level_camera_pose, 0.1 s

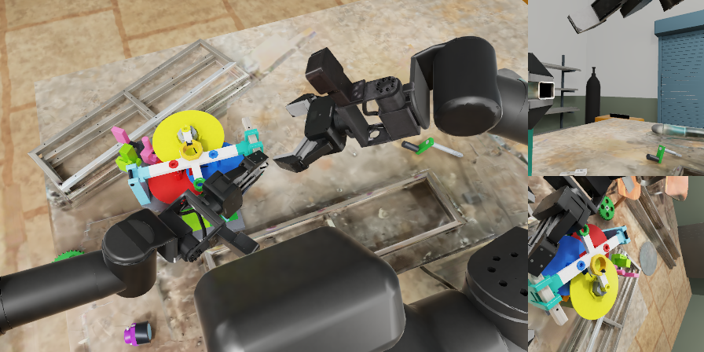R 24 550 411, -80 57 17, 21 0 98, 106. L -10 636 415, 67 -2 74, 2 100 0, 15. Camera 877, 0 86 52, 100 0 0
R506638353420557517521500598106 L497659354567498574502600500015

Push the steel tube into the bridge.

L497659355567499574502600500013
